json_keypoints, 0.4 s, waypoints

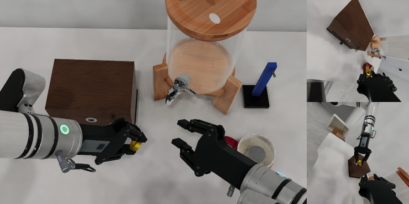R 319 -53 213, 67 64 -38, 66 -27 70, 30. L 312 33 197, 19 -63 -75, 45 -63 64, 26. Camera 111 6 768, 44 -2 -90, -4 -100 0
{"right": {"points": [238.7, -130.2, 258.7, 302.2, -46.5, 195.7, 335.1, -60.0, 230.3]}, "left": {"points": [289.0, 109.1, 287.0, 322.1, 18.8, 211.6, 301.8, 47.4, 182.3]}}

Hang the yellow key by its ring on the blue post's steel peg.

{"right": {"points": [238.6, -130.3, 258.6, 301.9, -46.4, 195.4, 335.3, -60.2, 230.6]}, "left": {"points": [304.7, 102.5, 282.8, 329.5, 6.1, 215.1, 318.3, 15.1, 201.1]}}
